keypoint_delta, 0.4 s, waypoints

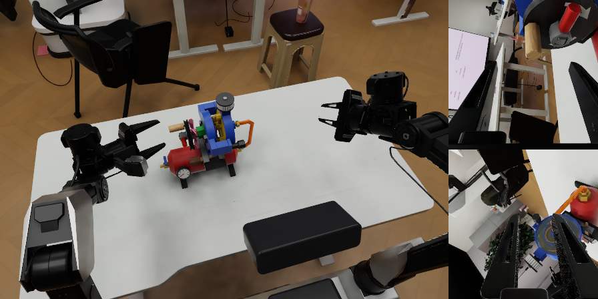R 256 561 500, -46 59 66, -16 68 -71, 29. L -170 596 458, 79 12 59, 9 94 -32, 65. Camera 805, 0 82 57, 100 0 0

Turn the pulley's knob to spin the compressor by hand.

R500500500500497504499503497 L529508523497469511503531490
